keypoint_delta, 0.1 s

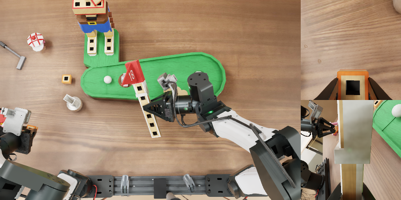R -15 776 208, -95 30 3, 25 73 64, 16. L -405 836 142, 10 87 49, 98 1 -22, 31. Camera 907, -1 96 28, 100 1 0

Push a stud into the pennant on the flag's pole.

R502493495506512543502490519 L517482509490498505514498500
